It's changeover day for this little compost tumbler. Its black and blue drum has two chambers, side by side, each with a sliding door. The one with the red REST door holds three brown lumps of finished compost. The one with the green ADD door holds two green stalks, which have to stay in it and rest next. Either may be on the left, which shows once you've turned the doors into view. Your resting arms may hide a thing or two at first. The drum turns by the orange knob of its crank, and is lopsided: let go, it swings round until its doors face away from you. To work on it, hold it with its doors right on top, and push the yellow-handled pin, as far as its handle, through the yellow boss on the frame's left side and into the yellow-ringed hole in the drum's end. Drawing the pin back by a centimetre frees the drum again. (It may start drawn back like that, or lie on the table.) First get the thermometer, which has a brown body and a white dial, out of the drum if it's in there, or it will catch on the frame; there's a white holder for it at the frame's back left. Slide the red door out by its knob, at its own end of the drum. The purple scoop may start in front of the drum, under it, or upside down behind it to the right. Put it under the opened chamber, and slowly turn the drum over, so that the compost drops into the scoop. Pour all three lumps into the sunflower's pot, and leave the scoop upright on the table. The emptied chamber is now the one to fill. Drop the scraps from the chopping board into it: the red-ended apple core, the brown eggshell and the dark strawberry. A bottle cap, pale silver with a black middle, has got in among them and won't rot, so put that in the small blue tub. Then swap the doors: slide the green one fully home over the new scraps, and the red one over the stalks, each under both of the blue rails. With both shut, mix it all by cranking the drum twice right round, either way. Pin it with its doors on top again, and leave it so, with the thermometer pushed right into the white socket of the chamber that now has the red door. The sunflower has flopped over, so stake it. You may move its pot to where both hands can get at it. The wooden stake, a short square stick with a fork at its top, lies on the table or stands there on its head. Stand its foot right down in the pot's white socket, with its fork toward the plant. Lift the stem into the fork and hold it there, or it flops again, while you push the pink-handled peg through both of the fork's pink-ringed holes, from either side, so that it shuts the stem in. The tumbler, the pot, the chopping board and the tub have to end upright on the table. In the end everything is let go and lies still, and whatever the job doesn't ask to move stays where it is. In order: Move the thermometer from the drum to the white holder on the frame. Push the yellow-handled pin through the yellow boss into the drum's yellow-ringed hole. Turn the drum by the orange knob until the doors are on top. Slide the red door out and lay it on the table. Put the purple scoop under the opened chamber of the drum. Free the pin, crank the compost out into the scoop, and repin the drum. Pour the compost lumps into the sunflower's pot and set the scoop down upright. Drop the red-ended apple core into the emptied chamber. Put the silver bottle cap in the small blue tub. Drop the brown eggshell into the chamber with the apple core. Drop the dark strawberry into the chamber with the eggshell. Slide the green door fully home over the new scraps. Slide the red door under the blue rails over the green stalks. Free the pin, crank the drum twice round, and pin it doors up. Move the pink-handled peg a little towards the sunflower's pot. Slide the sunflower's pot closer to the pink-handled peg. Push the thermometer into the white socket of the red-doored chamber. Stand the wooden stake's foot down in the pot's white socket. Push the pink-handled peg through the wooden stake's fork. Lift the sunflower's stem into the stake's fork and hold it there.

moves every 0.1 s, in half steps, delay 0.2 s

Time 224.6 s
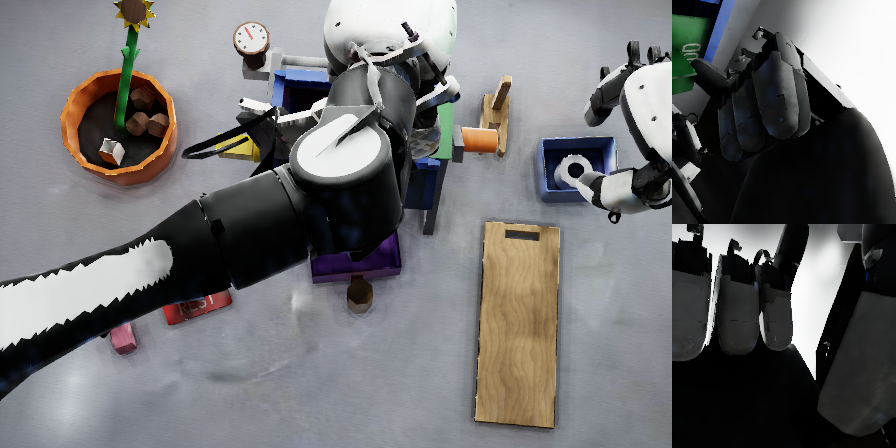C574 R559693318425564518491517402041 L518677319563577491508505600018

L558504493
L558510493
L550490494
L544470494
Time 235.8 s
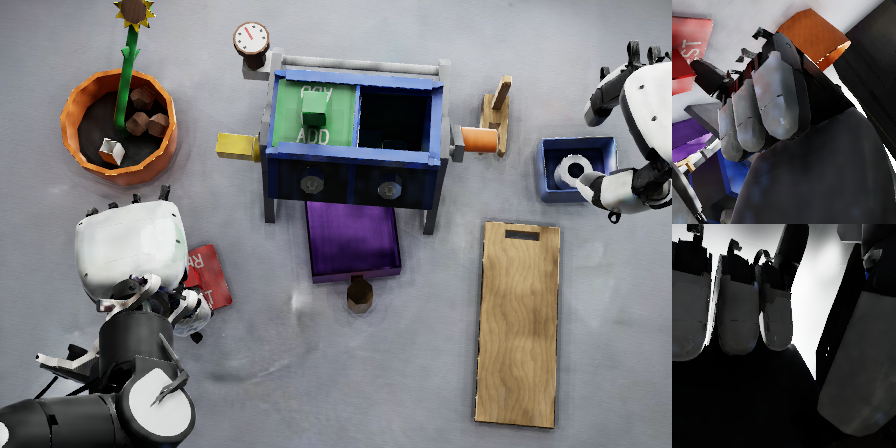C574 R559693318425564518491517402041 L465718293560577522466500594018

L502502500500500500486
L502484500
L500468498
L500450500
L501436506
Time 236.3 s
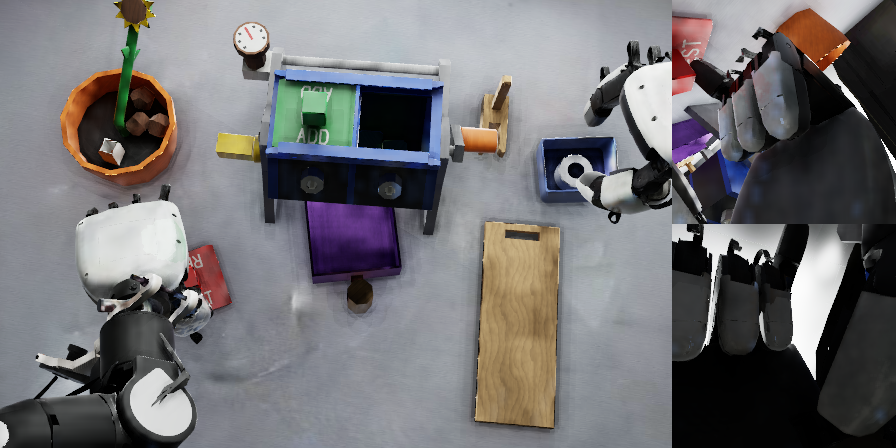C574 R559693318425564518491517402041 L464717292560578521466501594018

L501454506
L499476506
L498492502
L500496500
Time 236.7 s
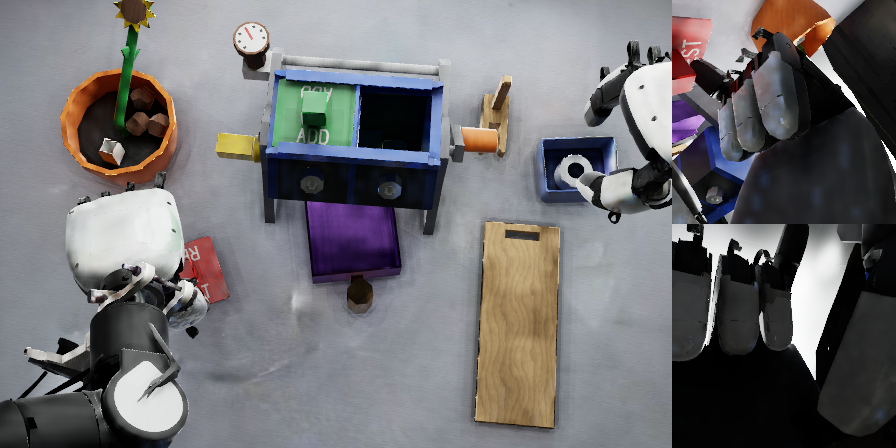C574 R559693318425564518491517402041 L465709293560577521467500594018

hold
hold
hold
hold
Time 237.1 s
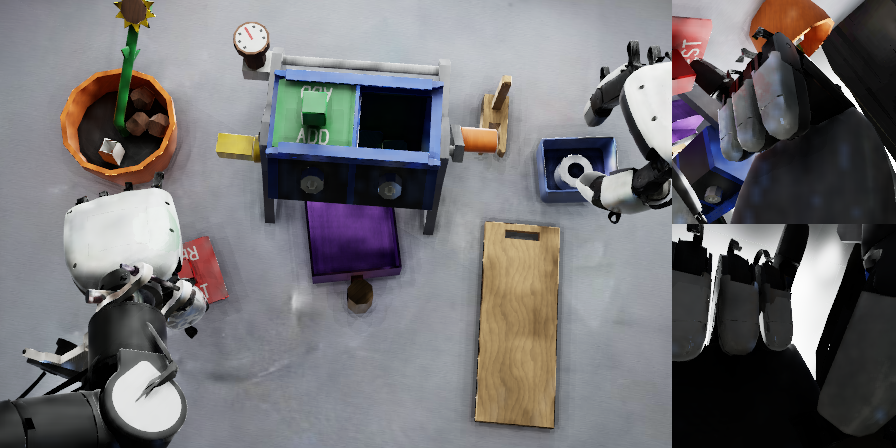C574 R559693318425564518491517402041 L465709293560577521466500594018

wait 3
L502474500502504502490
L504448499504508503490
L537422503506520503490
L563410506504528503490
L590402509507530493490
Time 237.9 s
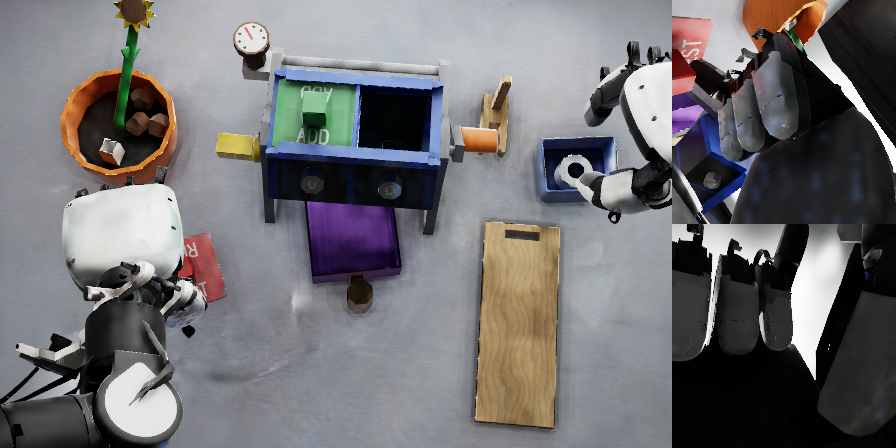C574 R559693318425564518491517402041 L466701293557580518473497596018

L600400511510530487490
L604406513513530488490
L609410516513528488490
L618422523509528489490
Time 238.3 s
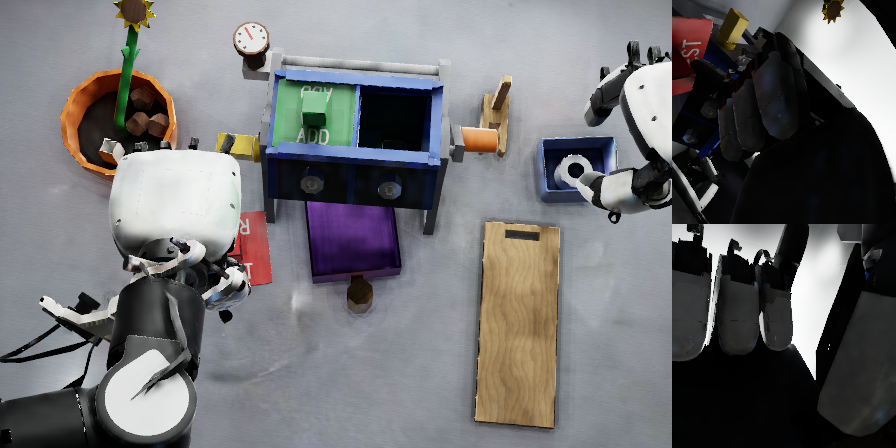C574 R559693318425564518491517402041 L480685294561578511491494599018

L625430530507528491490
L625448544503522496490
L625462550502518498490
L624480557496512499490
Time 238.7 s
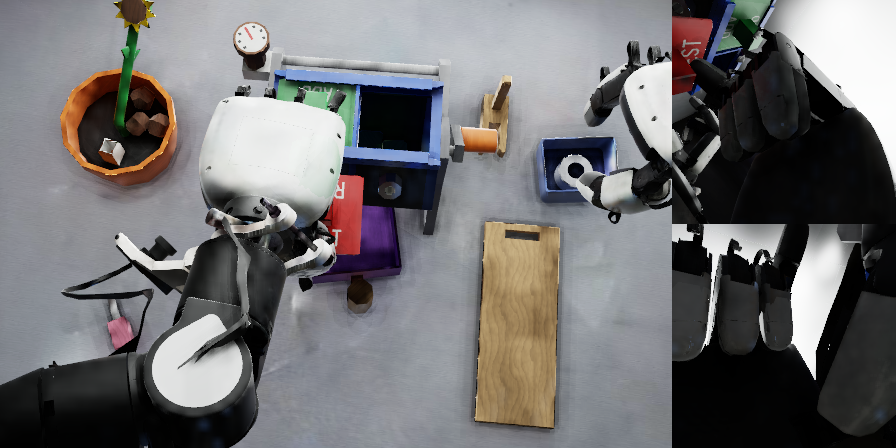C574 R559693318425564518491517402041 L502670300565576502509489599018

L622490559492508501490
L619496565488502498490
L618496568485498494490
L577520553483494496490
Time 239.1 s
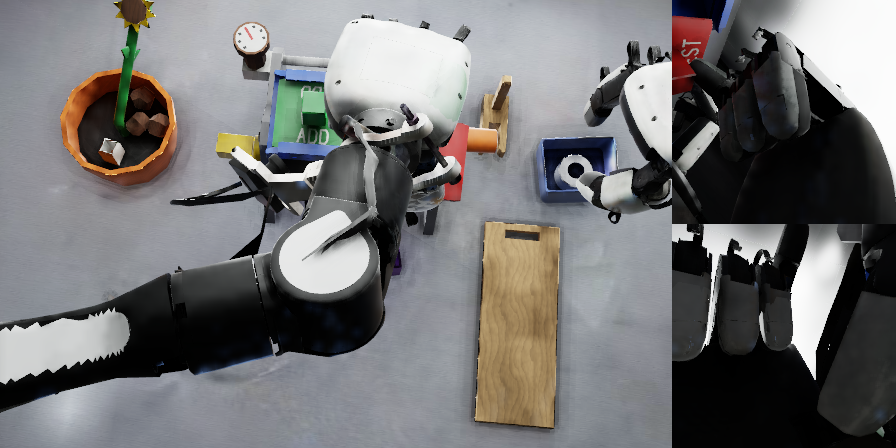C574 R559693318425564518491517402041 L523669311565576494514495599018

L537544536482492498490
L512538515488494500490
L501520508496496501490
L500506502
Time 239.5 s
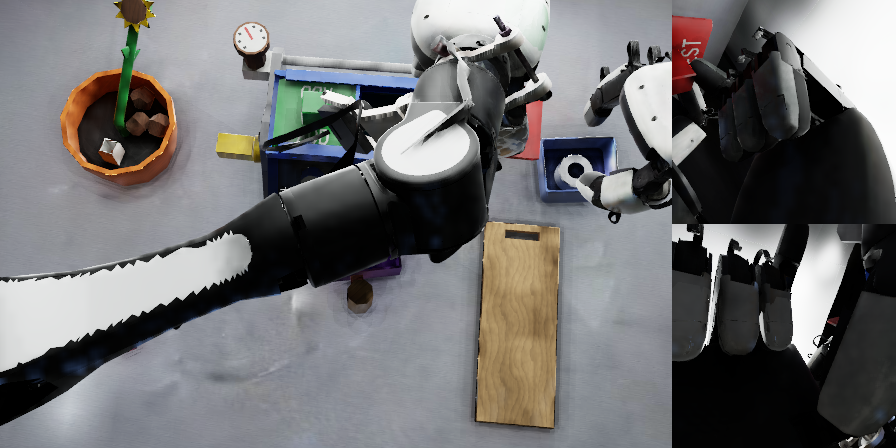C574 R559693318425564518491517402041 L533672318567573488512504599018

L504500501
L504500499
hold
L504500498
